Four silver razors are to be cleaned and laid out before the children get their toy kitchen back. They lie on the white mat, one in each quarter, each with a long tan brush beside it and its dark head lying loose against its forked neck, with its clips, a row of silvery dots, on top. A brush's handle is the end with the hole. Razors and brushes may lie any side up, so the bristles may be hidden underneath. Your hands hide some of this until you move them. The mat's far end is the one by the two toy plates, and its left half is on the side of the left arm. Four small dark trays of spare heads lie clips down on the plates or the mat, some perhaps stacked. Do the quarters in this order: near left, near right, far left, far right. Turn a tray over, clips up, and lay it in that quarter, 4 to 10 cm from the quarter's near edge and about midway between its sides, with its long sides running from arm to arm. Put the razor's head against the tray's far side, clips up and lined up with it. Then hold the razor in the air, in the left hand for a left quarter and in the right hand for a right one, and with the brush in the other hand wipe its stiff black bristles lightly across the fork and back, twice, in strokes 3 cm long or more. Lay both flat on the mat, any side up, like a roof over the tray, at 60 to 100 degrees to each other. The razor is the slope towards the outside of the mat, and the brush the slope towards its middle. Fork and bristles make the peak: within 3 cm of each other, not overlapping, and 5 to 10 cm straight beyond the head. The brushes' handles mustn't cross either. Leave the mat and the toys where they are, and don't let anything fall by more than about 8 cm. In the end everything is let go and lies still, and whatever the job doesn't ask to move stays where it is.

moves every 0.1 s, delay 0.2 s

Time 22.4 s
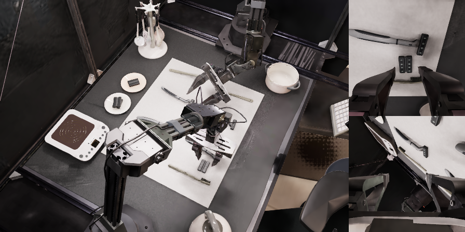C556 R513725416417538459446428544055 L524740366496599486409502541039

L505498501503478499505
L506498501503478499505
L506498501503478499500
L505499500503479499500
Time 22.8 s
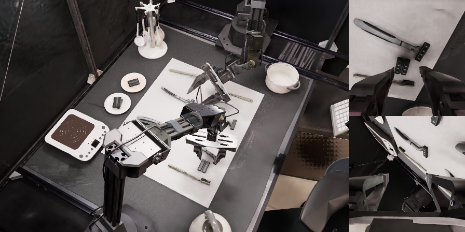C556 R513725416417538459446428544055 L526739368500599489401502514044

L505499501503479499500
L507498501503479499500
L509497502503479499500
L509497501503480499505
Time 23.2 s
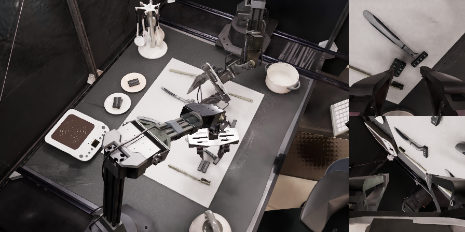C556 R513725416417538459446428544055 L529739369504600493401503485045

L508497502504480499505
L508499502504480500500
L507501502503479500500
L507501502503479500500
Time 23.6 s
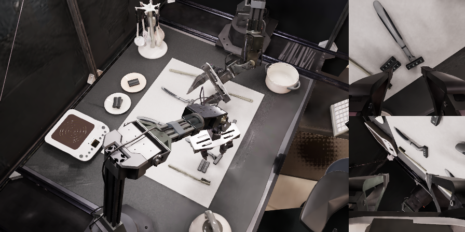C556 R513725416417538459446428544055 L531739370505600497409504458049

L507501503503479500500
L508501502503479500500
L507502501502479500500
L506507500501484501500
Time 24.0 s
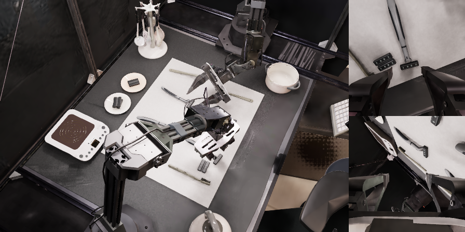C556 R513725416417538459446428544055 L533739372506600502425506434049

L504513499499490502500
L503514498498494503500
L502512498499497503500
L501511498
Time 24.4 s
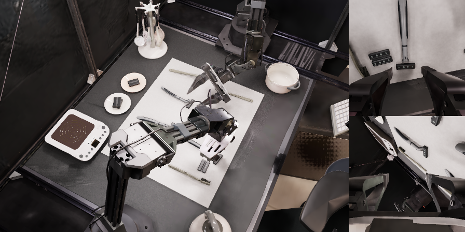C556 R513725416417538459446428544055 L534741372504600503438505422049

L501510498499501502500
L500511497498501503500
L500511498498500502500
L500509497
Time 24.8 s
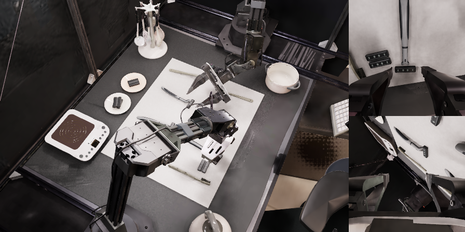C556 R513725416417538459446428544055 L534744372502600502438503421049

L501505498
L501503498
L501502499
L501502498
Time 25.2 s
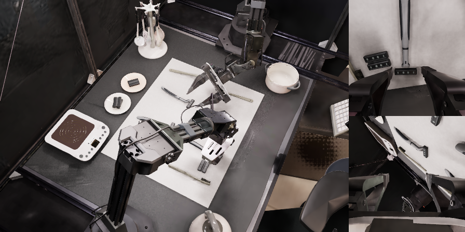C556 R513725416417538459446428544055 L534746372501600501438501421049

L501502498
L500502498
L501501499
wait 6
L500500500500500501460
L500500500500500501460
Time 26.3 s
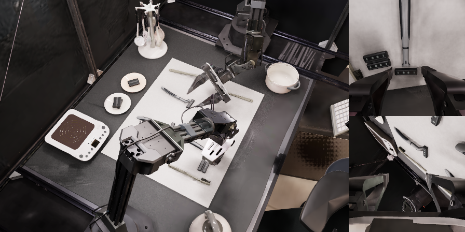C556 R513725416417538459446428544055 L535747372501600501438501421049

L500500500500500500463
L499500500500500500463
L499501500500500500463
L500491499502501498490
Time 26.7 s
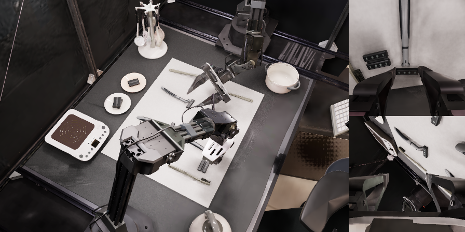C556 R513725416417538459446428544055 L535747372501600500438501421038

L501481498503502497490
L494475498504499495490
L486475498505496494490
L472484497503491496490
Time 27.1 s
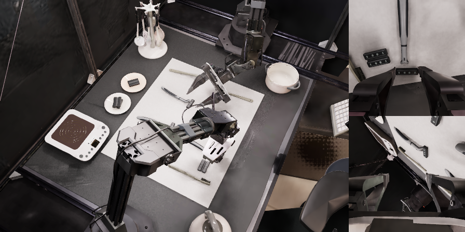C556 R513725416417538459446428544055 L535742372504600503438505422038

L461492497501488498490
L458498497500487499490
L460503495499487500490
L465506493498489501490
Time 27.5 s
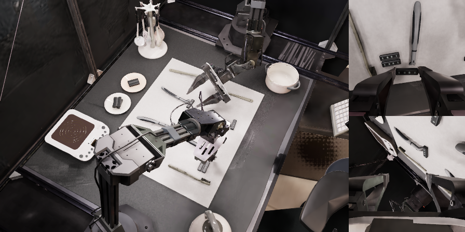C556 R513725416417538459446428544055 L525738370507600507447509416038

L474506494498492501490
L485511496497496502490
L493515497497498503490
L495516497496498503490
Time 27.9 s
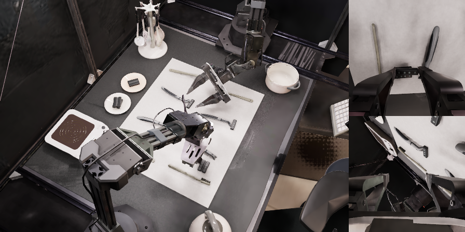C556 R513725416417538459446428544055 L517739369506600506455508411038

L496515498496499503490
L496513499497499503490
L497511501498499502490
L498507502
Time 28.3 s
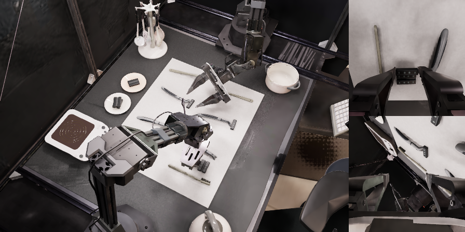C556 R513725416417538459446428544055 L516744368502600502456503410038

L500504501
L502503500499500501490
L503502500499501501490
L503502499
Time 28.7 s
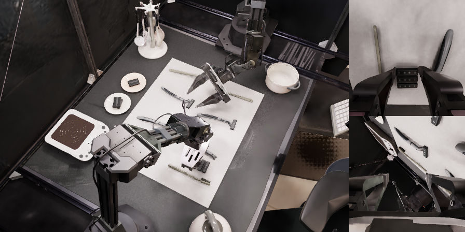C556 R513725416417538459446428544055 L516746368501600501456501410038

L505501498500502500490
L505501498
L503502499
L501502499
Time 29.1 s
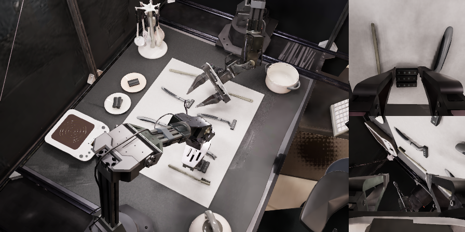C556 R513725416417538459446428544055 L518746367501600500455501411038

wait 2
L500500500500500500515
L500500500500500500515
L500500500500500500512
hold
